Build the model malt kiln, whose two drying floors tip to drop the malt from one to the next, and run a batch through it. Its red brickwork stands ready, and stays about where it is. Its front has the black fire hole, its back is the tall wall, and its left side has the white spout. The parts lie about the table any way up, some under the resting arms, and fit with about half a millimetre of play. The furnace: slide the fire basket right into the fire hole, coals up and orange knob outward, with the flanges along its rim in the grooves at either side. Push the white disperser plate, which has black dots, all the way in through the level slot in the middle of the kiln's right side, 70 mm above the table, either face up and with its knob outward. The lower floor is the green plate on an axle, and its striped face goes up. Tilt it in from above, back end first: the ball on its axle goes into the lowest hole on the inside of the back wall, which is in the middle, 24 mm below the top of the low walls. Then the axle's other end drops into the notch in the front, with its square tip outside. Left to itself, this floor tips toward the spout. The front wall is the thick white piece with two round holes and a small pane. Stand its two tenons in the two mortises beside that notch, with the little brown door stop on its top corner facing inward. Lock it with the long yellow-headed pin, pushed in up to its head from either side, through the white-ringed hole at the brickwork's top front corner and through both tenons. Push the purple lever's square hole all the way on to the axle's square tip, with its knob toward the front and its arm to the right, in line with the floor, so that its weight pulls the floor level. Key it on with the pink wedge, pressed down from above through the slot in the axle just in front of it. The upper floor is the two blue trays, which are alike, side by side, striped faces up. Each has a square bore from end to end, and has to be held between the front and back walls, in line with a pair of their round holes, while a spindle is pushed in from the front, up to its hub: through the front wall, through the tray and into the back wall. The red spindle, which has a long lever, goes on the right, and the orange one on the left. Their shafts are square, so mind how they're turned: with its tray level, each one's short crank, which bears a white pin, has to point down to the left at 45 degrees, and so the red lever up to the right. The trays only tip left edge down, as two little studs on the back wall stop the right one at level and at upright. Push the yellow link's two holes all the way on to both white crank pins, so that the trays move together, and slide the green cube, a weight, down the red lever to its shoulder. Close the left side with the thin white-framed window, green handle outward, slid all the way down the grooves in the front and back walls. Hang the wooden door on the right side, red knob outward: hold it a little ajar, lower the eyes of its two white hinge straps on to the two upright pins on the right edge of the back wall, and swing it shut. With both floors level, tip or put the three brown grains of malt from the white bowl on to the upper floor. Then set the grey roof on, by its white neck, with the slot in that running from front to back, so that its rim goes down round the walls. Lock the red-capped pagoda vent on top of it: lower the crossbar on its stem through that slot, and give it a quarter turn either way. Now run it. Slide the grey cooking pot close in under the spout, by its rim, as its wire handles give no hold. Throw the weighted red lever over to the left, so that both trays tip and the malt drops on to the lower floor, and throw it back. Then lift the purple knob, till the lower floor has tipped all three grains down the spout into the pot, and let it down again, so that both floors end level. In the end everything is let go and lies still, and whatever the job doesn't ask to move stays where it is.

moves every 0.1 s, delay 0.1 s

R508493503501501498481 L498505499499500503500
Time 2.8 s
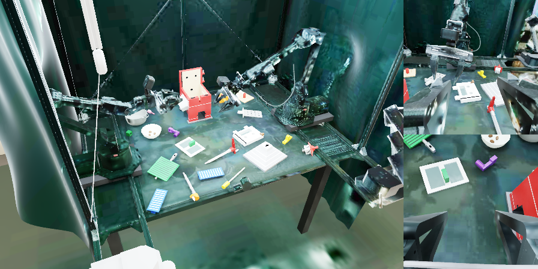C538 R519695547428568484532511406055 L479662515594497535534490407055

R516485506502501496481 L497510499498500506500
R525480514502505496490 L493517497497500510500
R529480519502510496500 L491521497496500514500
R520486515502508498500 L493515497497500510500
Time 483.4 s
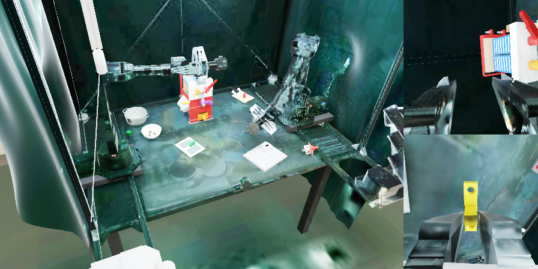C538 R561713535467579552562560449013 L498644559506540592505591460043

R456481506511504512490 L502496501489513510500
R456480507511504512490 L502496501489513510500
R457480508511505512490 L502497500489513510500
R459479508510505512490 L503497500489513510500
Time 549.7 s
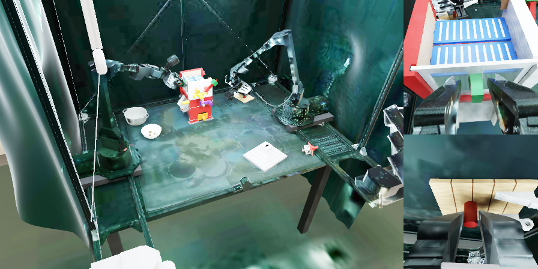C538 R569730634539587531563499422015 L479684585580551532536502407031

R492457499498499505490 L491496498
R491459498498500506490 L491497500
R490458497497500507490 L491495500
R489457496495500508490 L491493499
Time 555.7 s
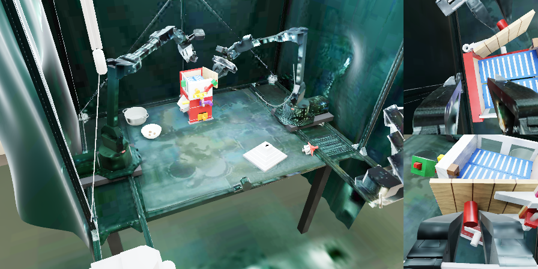C538 R517682596437550440569501428015 L491658600544580540526531409031

R502503501
R501503500
R501502500
hold
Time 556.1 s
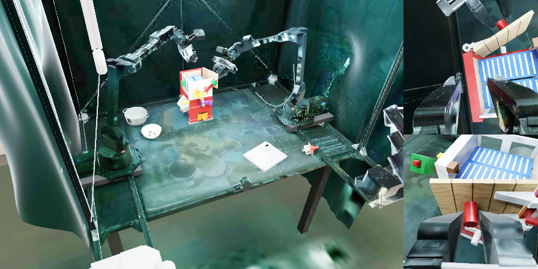C538 R517682596437550440569500428015 L491658600544580540526531409031

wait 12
R500501500
R500502500
R500504500
R500505500
R499504501
R500504500
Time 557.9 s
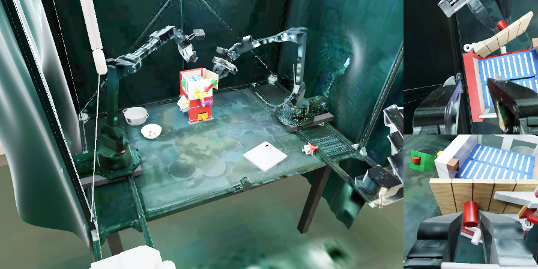C538 R517683596437550440569500428015 L491658600545580540526531409031

R500505500
R500505500
R501505500
R501506500499500498490
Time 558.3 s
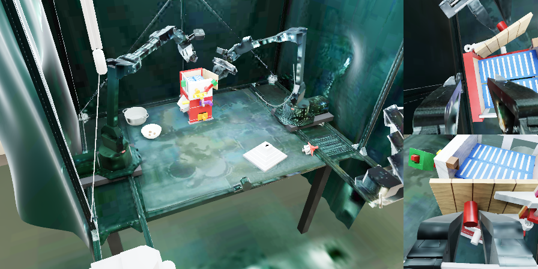C538 R517684596437549440569501428015 L491658600545580540526531409031

R501508500
R501509500
R501508500
R501506500
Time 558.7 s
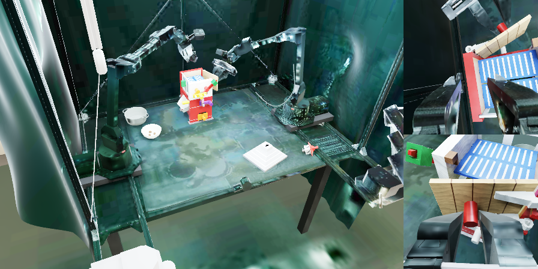C538 R517686596438550440569500428015 L491658600545580540526531409031

R501504500
R501503500
R501503500
R501503500
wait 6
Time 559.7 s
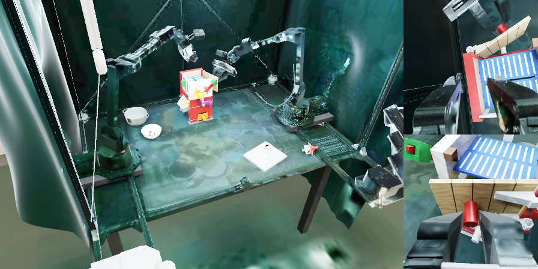C538 R517687596438550440569499428015 L491658600545580540526531409031

hold
R499500498500504501490
R497500497500507501490
R494498496501510501490
R494498494501510500490
R493498494501511500490
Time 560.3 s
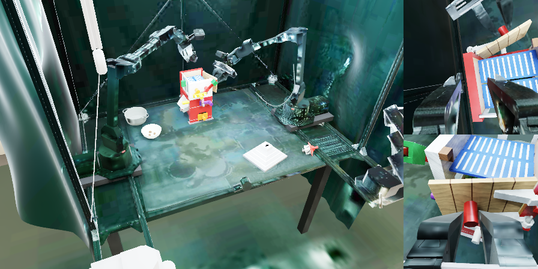C538 R516688596432550446561499421015 L491658600545580540526531409031

R493498495501511501490
R493498495501511501490
R493497496501510501490
R492498496501510501490
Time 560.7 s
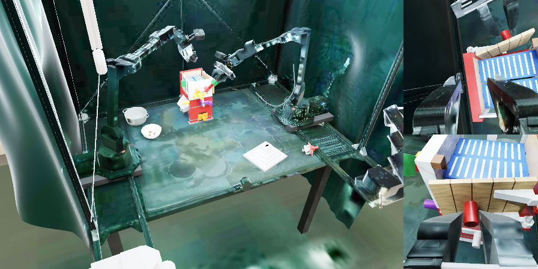C538 R514688594425550456550499414015 L491658600545580540526531409031

R492498496501511501490
R492497496501511501490
R500500500500500500490
R500500500500500500490
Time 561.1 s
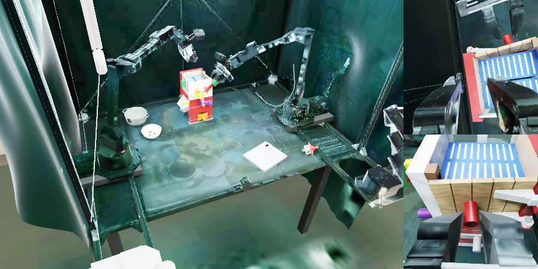C538 R512688593421550464541499409015 L491658600545580540526531409031

hold
R498500499
hold
hold
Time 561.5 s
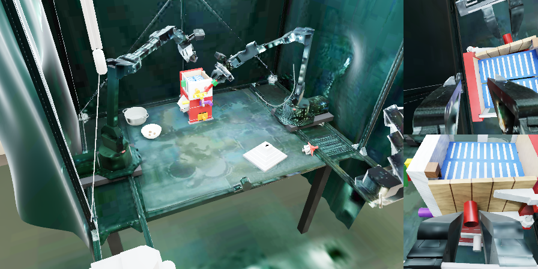C538 R512688593421550463542499409015 L491658600545580540526531409031

R498498499
R497498499502500501490
R495497499502503501490
R494497498501505501490
R493497498501507501490
R493497498501507501490
R495498499501505501490
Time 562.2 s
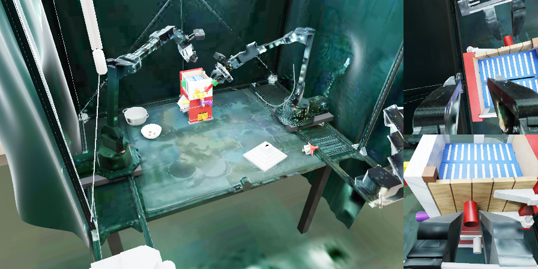C538 R511688593419550469535499406015 L491658600545580540526531409031

R497498499
R498498499
R498498500
R498498499
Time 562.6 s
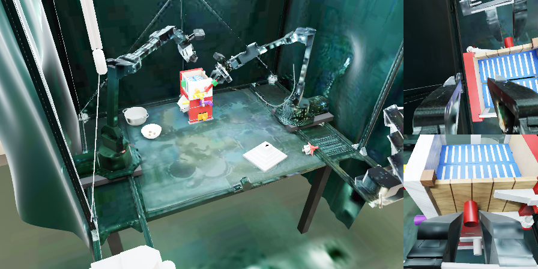C538 R510688593418550471533499406015 L491658600545580540526531409031

R498498500
R498498500
R498498500
R498498500
R498499500501500500533
R499500499501500500533
R498499499500500500525
R499499498500500501506
R499498498
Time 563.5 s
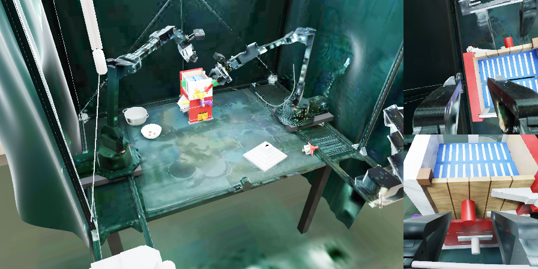C538 R510688594418550472532500405046 L491658600545580540526531409031

R499498497
R499498497
R499499498
R499498498
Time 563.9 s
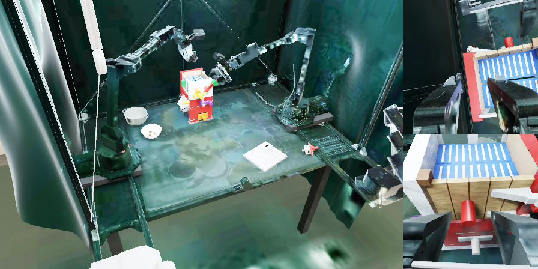C538 R510688593418550472532500405046 L491658600545580540526531409031

hold
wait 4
R506496502500499500509 L495504498500501503505
R513492504500499500509 L489510496499502505505
R522485504501497500505 L482508491498503508500
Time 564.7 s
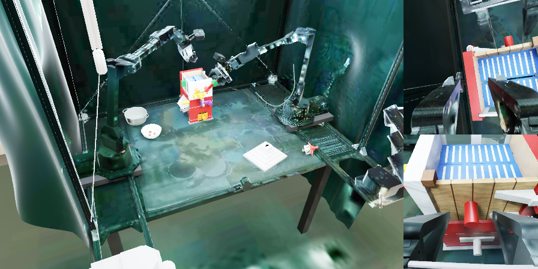C538 R511687592419550470534500406054 L490659600543581539525531408035

R529479505501496500500 L476505488498504509500
R527479493502490499500 L469500486497504511500
R523480480502485499500 L465497484497504512500
R515487483502488499500 L474498489497502508500
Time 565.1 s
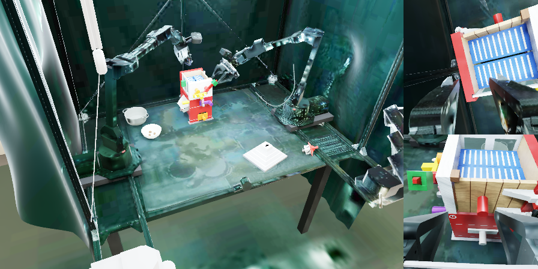C538 R521680589423551461546501411054 L481659594535587534515531406036

R513484482502487499500 L475498487497503508500
R513480478503485499500 L470499483496504510500
R510481482503488500500 L474500486497503508500
R510479479503487500500 L474500484496504508500
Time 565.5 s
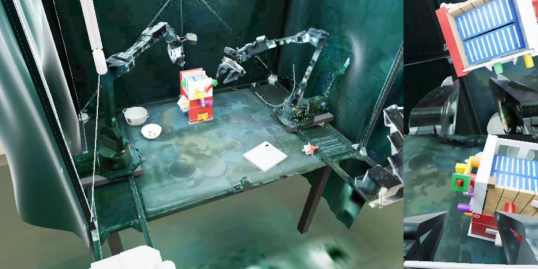C538 R526676581431553450560503420054 L473657589528591530508529405036

R512478476503484500500 L471502480495505509500
R509481481502487500500 L476503485496503507500
R511485479503486500500 L474503483496503507500
R513487475503484500500 L471505478495505509500
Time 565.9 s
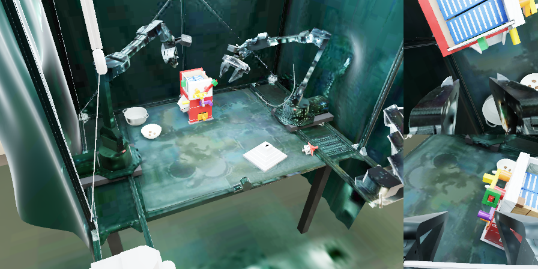C538 R531671573441555440573504432054 L466657582522594524501525403036

R509490481503488500500 L477505484496503507500
R510493480503486500500 L477506482495503507500
R513495476503483500500 L473508478494505508500
R509495481502487500500 L478507483495504506500
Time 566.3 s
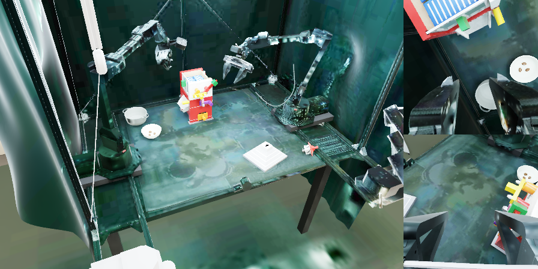C538 R536670565454557432585504447054 L458657574515597519493520402036

R510496479503486500500 L478513484495503506500
R512496476504483501500 L477522481494504507500
R516497469504479501500 L476530479494504507500
R517496467503479500500 L478534480494504506500
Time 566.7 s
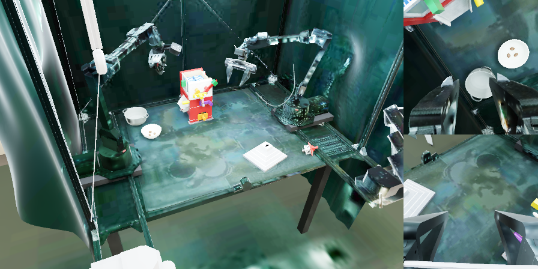C538 R542669555470560426594505466054 L450661567510599513487514402036

R517497468504479500500 L481539483495503505500
R516498469504479500500 L483542485496503505500
R509498480503486500500 L489531491497502503500
R509499480502486500500 L490532493496501503500
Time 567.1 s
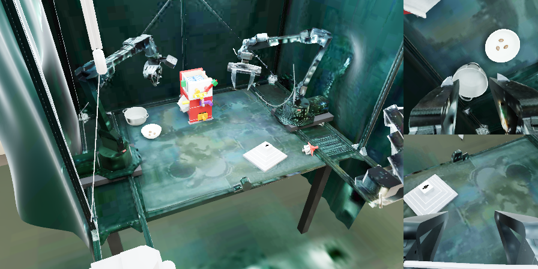C538 R549669544489563423599506490054 L445672561506599510482511402036

R511499476503484499500 L489537492496502503500
R507500481502487500500 L491531494497501503500
R509504479502486500500 L491532493497501503500
R510508476503484499500 L490537491496502503500
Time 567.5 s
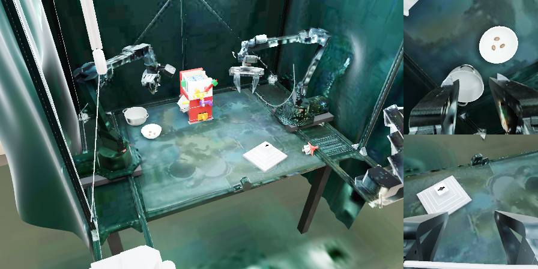C538 R553669538502565424600505507054 L443681559504600508480509402036

R507506480503487499500 L492530493497502503500
R507514481502488500500 L492529493497501503500
R507522482502488500500 L491531493497501502500
R508527480502487499500 L492532492496502503500
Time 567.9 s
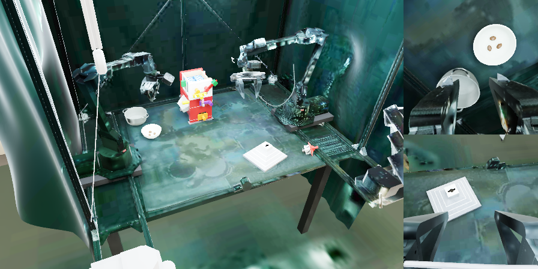C538 R557674530515567427597505524054 L441690556503600506478507403036

R510532480503487498500 L491532492496501503500
R511536482503488498500 L491533492496501503500
R511539481503488498500 L491535492496501503500
R507527488502492498500 L492526494496501502500
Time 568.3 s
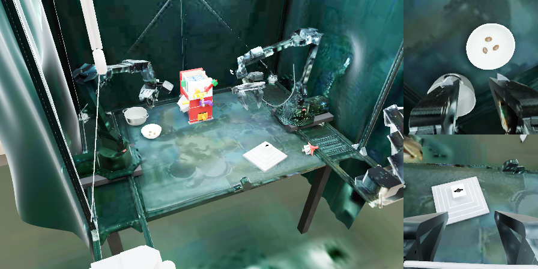C538 R561685523527569432592504540054 L439699553502600505476505403036

R507528489502493498500 L493527493496501502500
R508532487502491499500 L492530492496501503500
R511538483502489499500 L492534491496501503500
R509527488502492498500 L493526493496501503500
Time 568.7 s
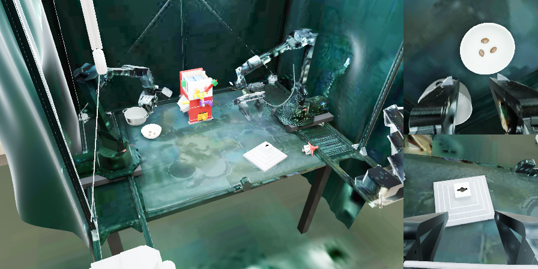C538 R564695518534570437586503550054 L437706552501600504475504403036

R509527489502493498500 L493524494496501502500
R508528489502494499500 L493525493496501502500
R510529488502493499500 L493526493496501502500
R509525490502494498500 L494523493496501502500
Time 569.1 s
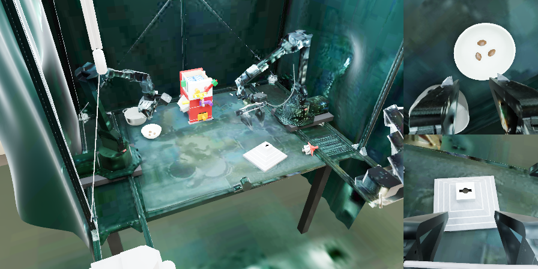C538 R567703514540570441582502558054 L436711550500600503474503404036

R507519494502496498500 L495518494496500502500
R505515495 L495517495496500502500
R506513495 L495517496496500502500
R507512495 L495517496496500502500
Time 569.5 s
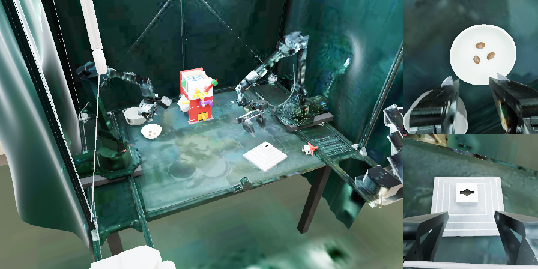C538 R569708511543571444579501561054 L436715550500600503474502404036

R506510495 L496515495497500502500
R505509496 L496514495497500502500
R505509496 L495515495497500502500
R505509496 L496515495496500502500
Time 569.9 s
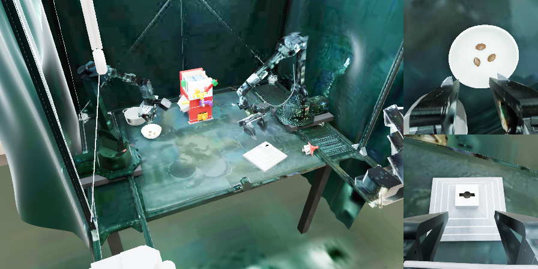C538 R570711510543571444579501561054 L436717550500600503473503404036

R505508496 L496514495496500502500
R504505498 L496512495496500502500
R503504500 L496510495497500502500
R501503501 L496509495497500502500
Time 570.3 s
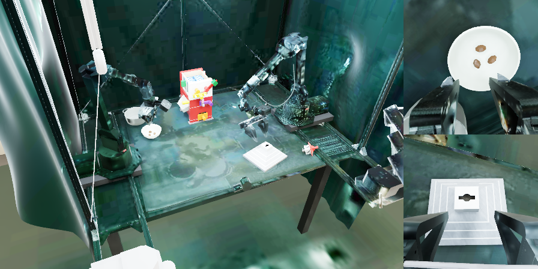C538 R571712508543571444579501561054 L436718550500600502473502404036

R502503501 L496508495497500502500
R502503501 L496508495497500502500
R501502501 L497507496497500501500
L498504498
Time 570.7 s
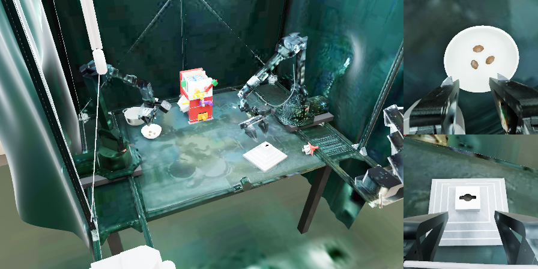C538 R571712509543571444579500561054 L435720549499600500473500404036

L499502499
hold
hold
hold
L499503500500500500486
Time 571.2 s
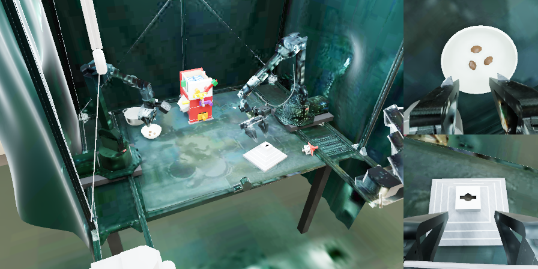C538 R571713509543571444579500561054 L435720548498600500473499404036

L500506501500500500486
L500507501500500500492
L500507501
L500507500
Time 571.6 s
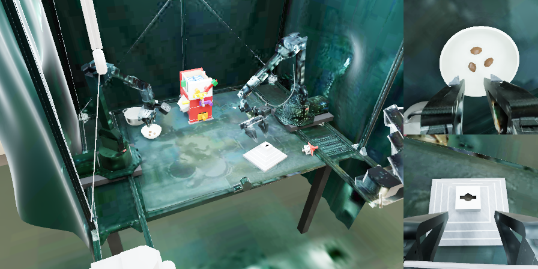C538 R571713509543571444579500561054 L435723548498600499473499404023

L500507501
L501507501
L501508501
L501507500
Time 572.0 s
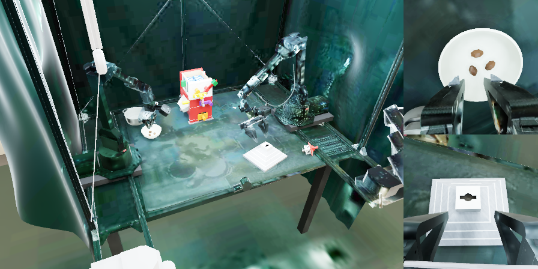C538 R571713509543571444579500561054 L435725549498600499473499404023

L501507501
L501507500
L501507500
L500507500
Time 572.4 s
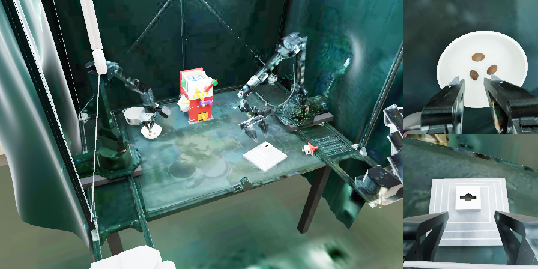C538 R571713509543571444579499561054 L435728549498600499473499404023

L501507501
L500508500
L500509500
L501508501
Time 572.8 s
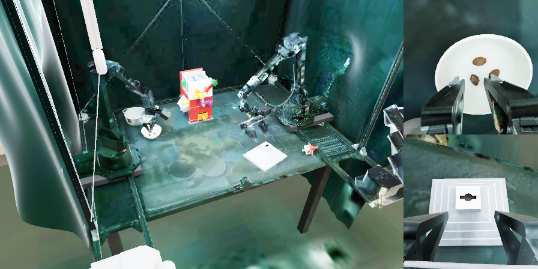C538 R571713509543571444579499561054 L435731549498600499473499404023

L500509500
L500505501
L500502500
hold
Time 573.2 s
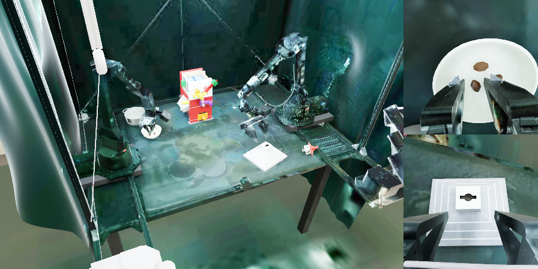C538 R571713509543571444579499561054 L435733549498600499473499404023

hold
L500500500501500500477
L500500500501500500477
L500500500500500500490
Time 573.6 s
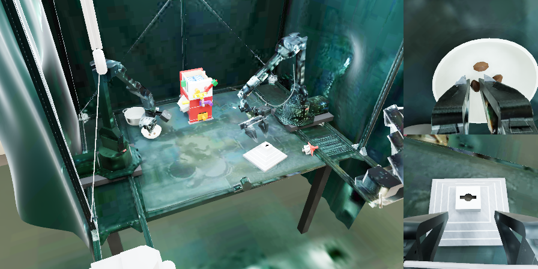C538 R571713509543571444579499561054 L435733549498600499473499404010

L501500500500500500490
L500500500500500500490
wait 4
L500493500
L500486500
L501477501
L502471503
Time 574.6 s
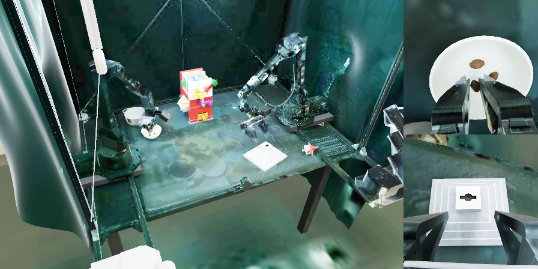C538 R571713509543571444579499561054 L434730548498600498473497404010

L505464506502499499490
L507459507502498499490
L510450509503497499490
L514443510503497499490
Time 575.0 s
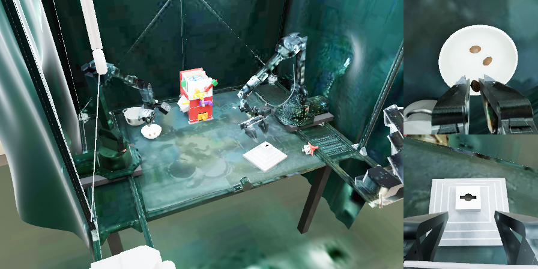C538 R571713509543571444579499561054 L435717549497600498476498403010

L516437510503497499490
L516435510503497499490
L517434510504497499490
L517433510504497499490
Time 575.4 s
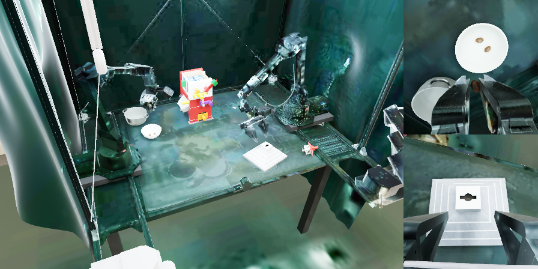C538 R571713509543571444579499561054 L439697552497600500481499402010

L518433510504497499490
L517432510504496499490
L519433511504495499490
L521436512503495499490
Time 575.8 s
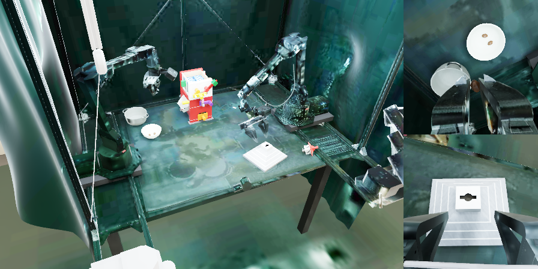C538 R571713509543571444579499561054 L444675555497600503486503401010

L528453515504493499490
L533468519505491499490
L535478519505491499490
L536485521505491499490
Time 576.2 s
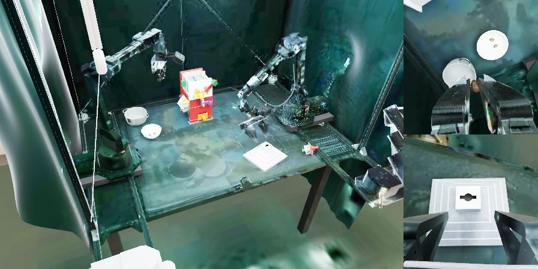C538 R571713509543571444579499561054 L454663561495600507498507400010

L537490522506490499490
L538492522506490499490
L538494522506490499490
L538496522506490499490
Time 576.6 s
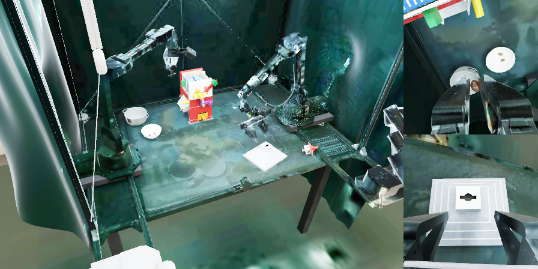C538 R571713509543571444579499561054 L466663569493599511511512401010

L535496520506491499490
L534501518506491498490
L534506519507491498490
L526504514506494498490
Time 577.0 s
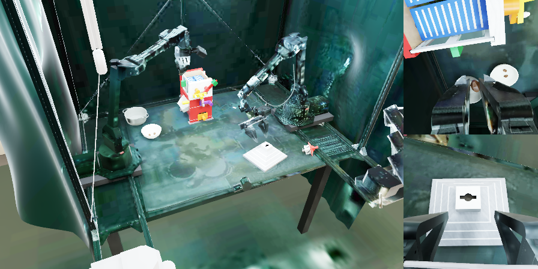C538 R571713509543571444579499561054 L477666576491598515524517404010

L526503514505494498490
L529502516506492498490
L521499511505495498490
L519498509505496498490
